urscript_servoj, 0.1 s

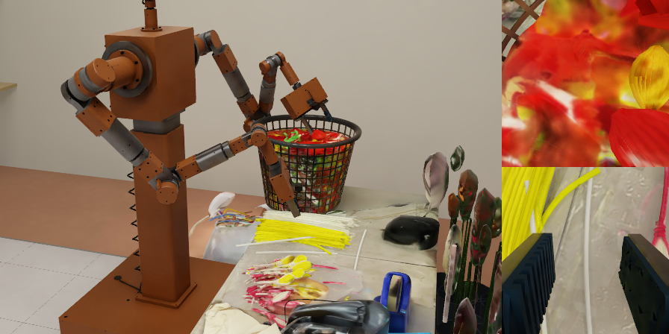R joints 124 -111 -104 -79 -10 93 1, 492 -18 155, 39 14 -91, 31 -95 -1, 31. L joints -111 -70 118 -142 -13 119 0, 469 388 327, 57 -2 -82, -52 -78 -35, 88. Camera 939 -1680 927, -32 88 -34, 94 34 0
servoj([2.1558, -1.9423, -1.8214, -1.3835, -0.1767, 1.6152, 0.0139]) # right
rq_move(165) # right
servoj([-1.9351, -1.2179, 2.0512, -2.4754, -0.2296, 2.0738, -0.0016]) # left
rq_move(0) # left

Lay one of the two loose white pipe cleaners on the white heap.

servoj([2.1554, -1.9381, -1.8197, -1.3738, -0.1719, 1.6036, 0.0087]) # right
rq_move(163) # right
